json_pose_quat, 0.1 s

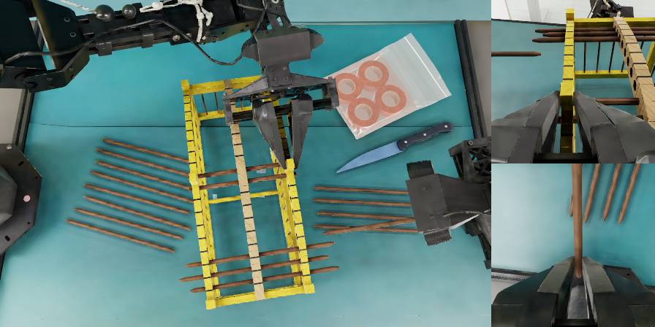R -40 -285 157, 0 -1 -100, 99 15 0, 4. L 24 -50 190, -94 -15 -30, -15 99 -1, 9. Camera -135 6 694, 29 1 -96, 0 -100 -1
{"right": {"position": [-0.040, -0.285, 0.157], "rotation": [0.002, 0.652, 0.758, -0.003], "gripper": 0.004}, "left": {"position": [0.024, -0.050, 0.190], "rotation": [0.588, 0.058, -0.805, 0.051], "gripper": 0.009}}

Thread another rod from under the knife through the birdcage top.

{"right": {"position": [-0.043, -0.263, 0.168], "rotation": [-0.003, 0.653, 0.757, 0.002], "gripper": 0.000}, "left": {"position": [0.024, -0.050, 0.179], "rotation": [0.577, 0.060, -0.813, 0.048], "gripper": 0.000}}
